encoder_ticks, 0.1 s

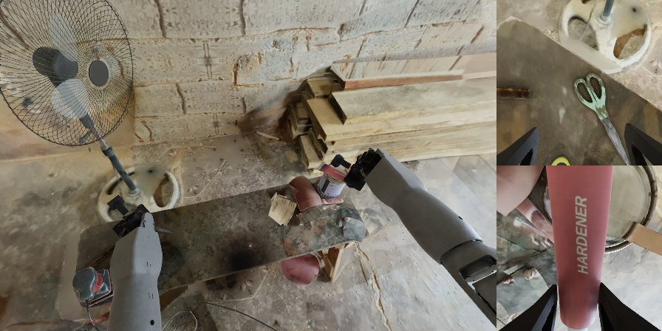R joints -30 -31 37 61 23 -45 47, 687 -342 178, 28 -7 -96, 74 -61 26, 34. L joints -1 4 16 -84 37 36 -43, 525 473 154, 39 47 -79, 77 -64 -1, 70. Torso joints -415. Base. Camera 161 61 978, 60 0 -80, 0 -100 0
1706,1692,2467,2745,2306,1538,2583,34,2033,2090,2225,1092,2466,2454,1555,70,-415,0,0,2048

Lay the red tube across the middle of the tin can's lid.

1673,1743,2425,2656,2314,1520,2557,27,2033,2090,2225,1092,2466,2454,1555,72,-415,0,0,2048
